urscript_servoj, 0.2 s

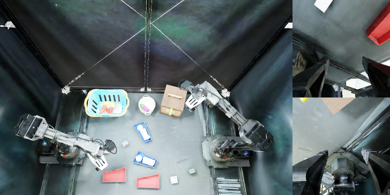R joints -49 -13 10 0 94 0, 208 -282 253, -2 -3 -100, 67 -75 1, 61. L joints -14 -15 44 -12 70 -54, -96 287 108, -15 18 -97, -73 -68 -1, 62. Camera -222 7 1252, 43 -1 -90, 1 -100 2
servoj([-0.8637, -0.2202, 0.1805, 0.0086, 1.6376, -0.0002]) # right
rq_move(1) # right
servoj([-0.2515, -0.2687, 0.7632, -0.2013, 1.2193, -0.9407]) # left
rq_move(1) # left

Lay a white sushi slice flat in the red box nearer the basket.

rq_move(0) # right
servoj([-0.3680, -0.1528, 0.7264, -0.0301, 1.2855, -1.2897]) # left
rq_move(0) # left
